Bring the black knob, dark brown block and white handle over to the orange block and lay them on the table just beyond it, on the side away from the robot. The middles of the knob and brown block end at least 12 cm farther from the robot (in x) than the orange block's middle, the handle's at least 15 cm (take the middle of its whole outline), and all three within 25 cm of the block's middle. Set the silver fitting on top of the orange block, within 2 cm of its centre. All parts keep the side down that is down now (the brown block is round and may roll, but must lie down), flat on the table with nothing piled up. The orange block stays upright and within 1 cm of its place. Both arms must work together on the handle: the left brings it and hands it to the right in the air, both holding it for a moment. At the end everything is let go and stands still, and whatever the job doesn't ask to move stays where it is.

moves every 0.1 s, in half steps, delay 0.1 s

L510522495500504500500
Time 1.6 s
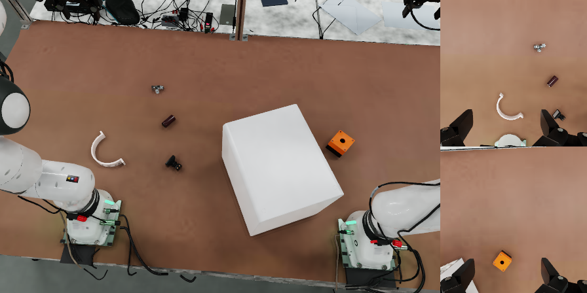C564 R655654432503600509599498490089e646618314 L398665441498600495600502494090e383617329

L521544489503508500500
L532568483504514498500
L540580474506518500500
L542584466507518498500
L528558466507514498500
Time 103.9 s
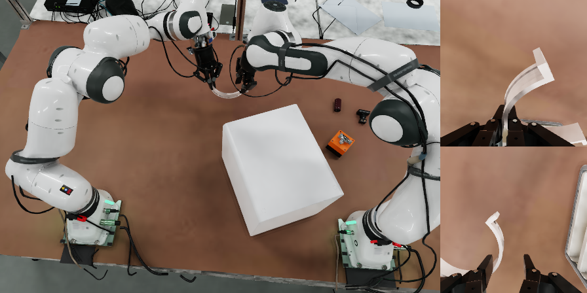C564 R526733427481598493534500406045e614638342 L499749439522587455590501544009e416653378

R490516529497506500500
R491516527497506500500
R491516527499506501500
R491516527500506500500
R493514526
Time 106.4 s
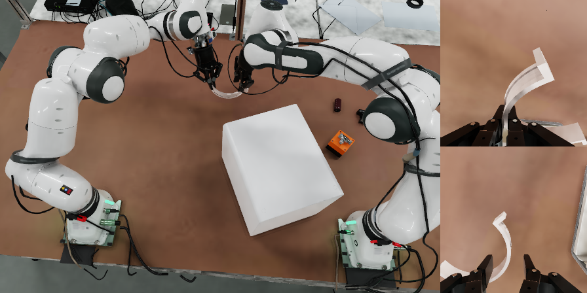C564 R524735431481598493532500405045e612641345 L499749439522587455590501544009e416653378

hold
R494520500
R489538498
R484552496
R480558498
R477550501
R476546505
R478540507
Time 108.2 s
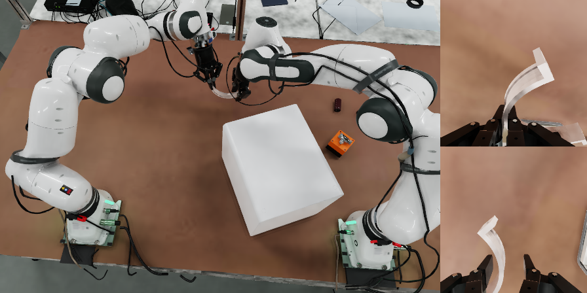C564 R523749429481598493531499405045e610644347 L499749439522587455590501544009e416653378

R483512509
R483512509
R483512509
R485512508
R489508509
R492504509
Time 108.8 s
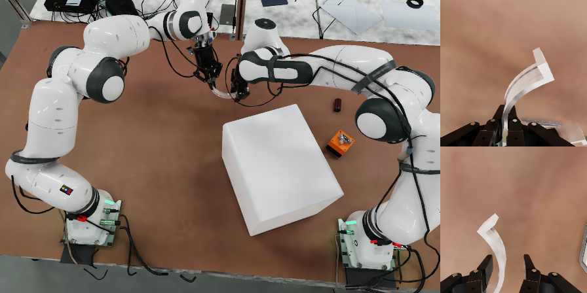C564 R521750429481598493532500405045e610645348 L499749439522587455590501544009e416653378

R496498510
R499496507500500500460
R500496503500500500460
R501498499499500499460
R501500496499500499471
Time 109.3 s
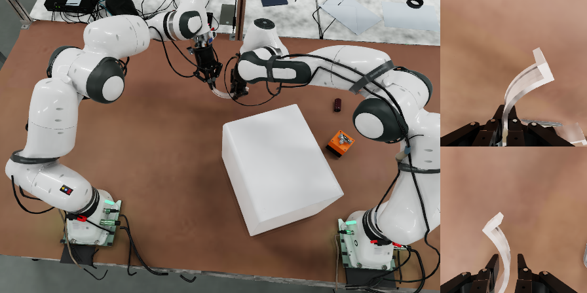C564 R520751430480598494531501405021e609646348 L499749439522587455590501544009e416653378

R501500496499500499486
R503500494497500500491
R503500494497500500491
R503500494497500500491
R503500494
R503500494
R501500496
R501500496
hold
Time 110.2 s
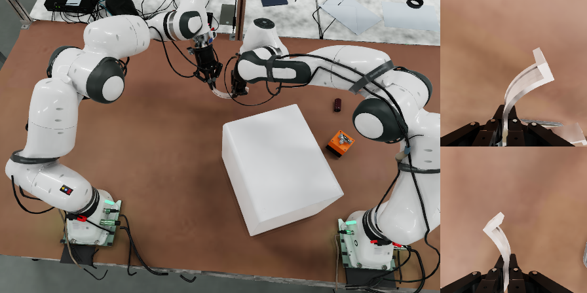C564 R520750430480598494531500405008e609646348 L499749439522587455590501544009e416653378

hold
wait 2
L499498501500498500529
L499498501500498500529
L499498501500498500529
R497498503 L500498500500500500519
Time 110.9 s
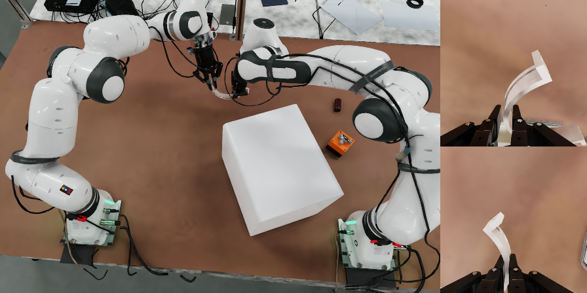C564 R521751429481598492532499405008e609646348 L499749439522587455590500545025e416653378

R496496507 L501500499499500499506
R495496506 L501500496
R495496506 L501500496
R493496505 L501500496
R493496505 L501500496
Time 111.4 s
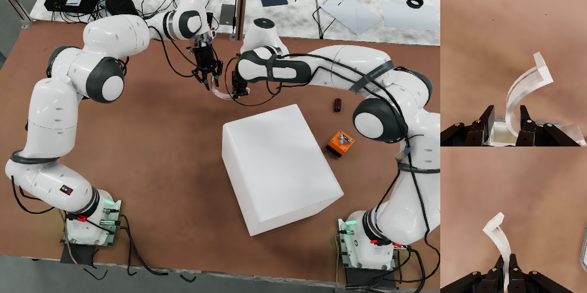C564 R521751429481598492531499405008e609646349 L498749440522587455589500545038e416653378

R494498500
R496498499
hold
L498480509
L494460519
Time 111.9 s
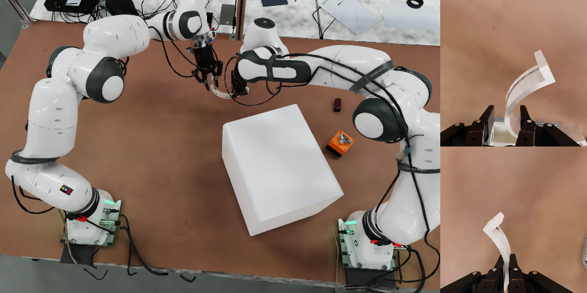C564 R520750430480598493531500405008e609646349 L498749439522587455589500545038e416653378

L477436528
L466420534
L459418536
R517504505 L443426529
R530506511500502500491 L430440520
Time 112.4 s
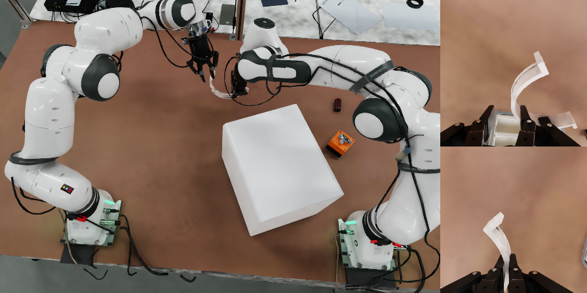C564 R520750430480598493531500405008e609646349 L493738444523586455589500545038e413651378

R545508517500504500491 L421448512
R566512520501506499491 L412456504
R584514518500508497491 L406462495
R598512517500508497491 L402464488
R578504507500506497491 L427476487
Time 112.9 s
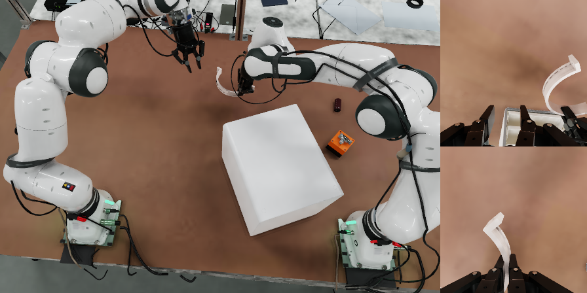C564 R529753435479598493529500404008e612645350 L479729447524586455589499545038e407645376

R582502502501506499491 L430476484
R585504496501506499491 L430478484
R597506495501508499491 L420476483
R583504492501506496491 L433480487
R587504488501506496491 L443482488
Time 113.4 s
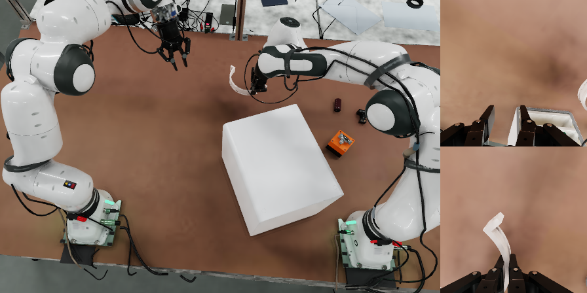C564 R543755438478597494525500403008e617642350 L466724445523586455589499545038e401639372

R590506485501506496491 L453486489
R598508482501508499491 L456488489
R581504482501506499491 L464490492
R587504477501506499491 L474494495
R589504474501508499491 L484496496
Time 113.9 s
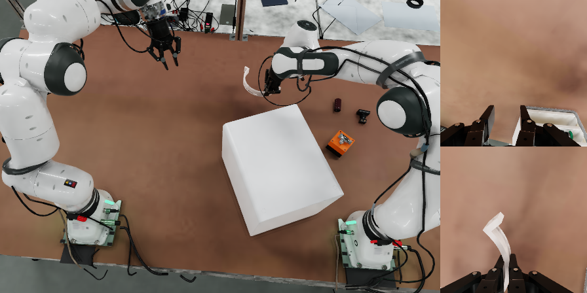C564 R557758438479598495521499402008e623638347 L458722444524586455589499546038e398635369

R598506470501508499491 L491498498
R581502471500506497491 L493498499
R582502467500506497491 L493498499
R585502464501508499491 L493496499
R592504462503508497491 L493498502
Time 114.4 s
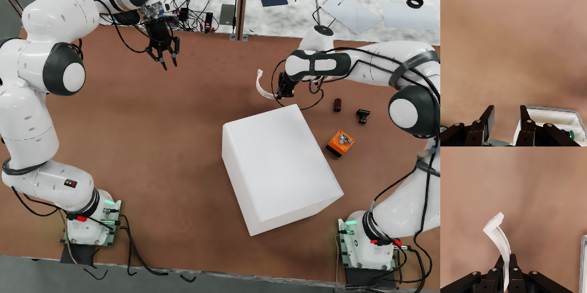C564 R571760435478598495517499401008e627634344 L457722444524586455589499545038e397635368

R602506458503508497491 L496498502
R604504455501508499491 L496500502
R594502456501508499491
R594504456501508499491
R593506455501508499491
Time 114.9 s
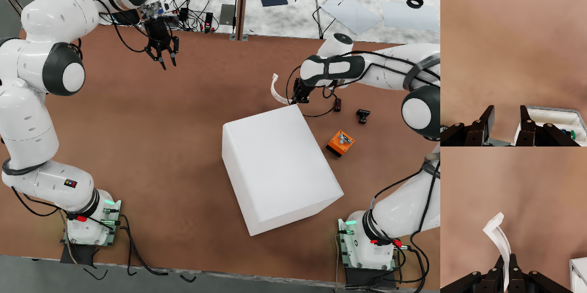C564 R588763430479598497512499401008e632630340 L457721444523586455589500545038e397634368

R578504460501506499491
R580508460501506499491
R582510461501508499491
R564506469501506499491
R565510468501506499491
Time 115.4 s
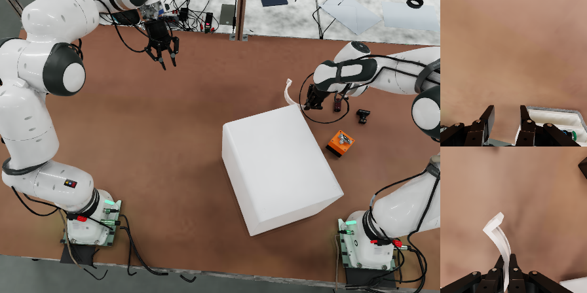C564 R602767425479598497508499400008e636627337 L457722443522586455590500544038e398634368

R565514468501506499491
R565522468501506499491
R565528468501506499491
R547518475
R535522480
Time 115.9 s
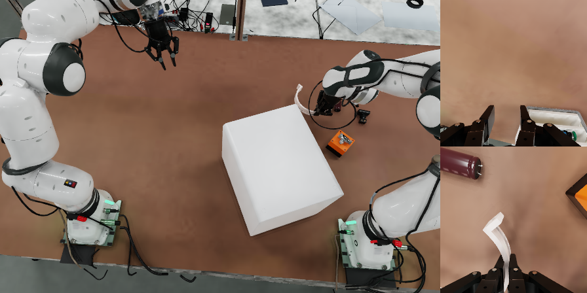C564 R613772421479598498504499400008e638627336 L457722443522586455590500545038e398634368

R525524485
R518524489
R515530492
R511532494
R508530497
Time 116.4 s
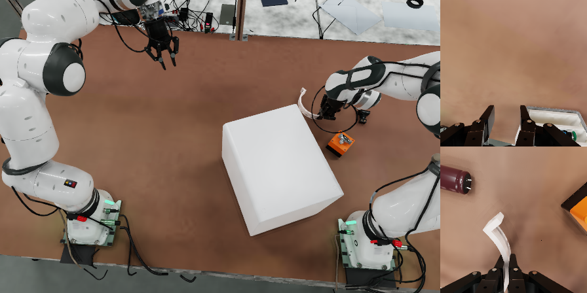C564 R617776419479598499504500400008e639627337 L457722444522586455590500545038e398634368

R506524497
R504522498
R503520500
R501520501
R501518501
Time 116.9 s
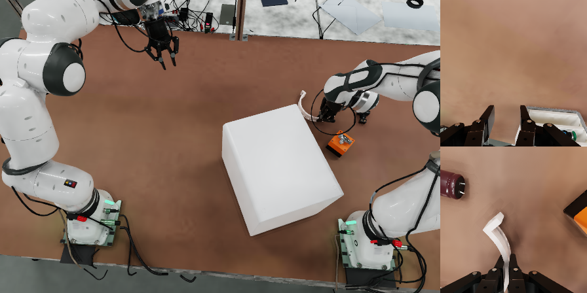C564 R618780418479598499503500400008e639629340 L457721444522586455590500545038e398634368

R499518501
R497514503
R497510503
R497506503
R496504504
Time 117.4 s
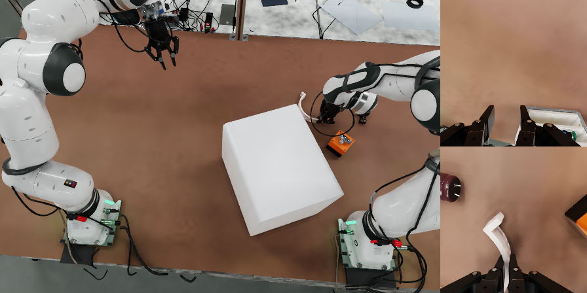C564 R618782418480598499503499400008e638630341 L457721444522586455590500545038e398634368

R496502504
R496502504
R499502504501502501523
R499502504500502500523
R500502503500500500523
R499502501500500500513
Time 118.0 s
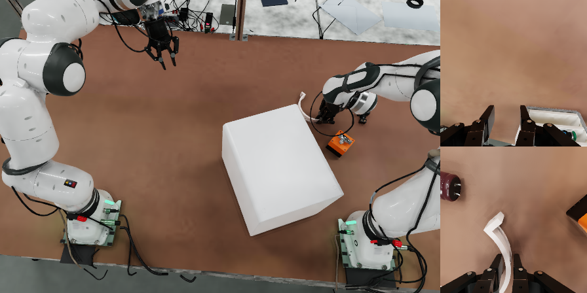C564 R618782418479598499503500400024e638630341 L457721444522586455590500545038e398634368

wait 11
R506476500
R511454500
R517410499
R527370495
R529340489
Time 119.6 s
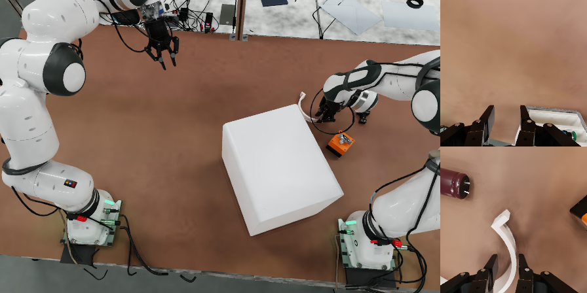C564 R618778420478598500503501400031e639629339 L457722444522586455590500545038e398634368

R530326482
R524350476
R522378474497500494500
R522428474495500493500
R523468475494502492500
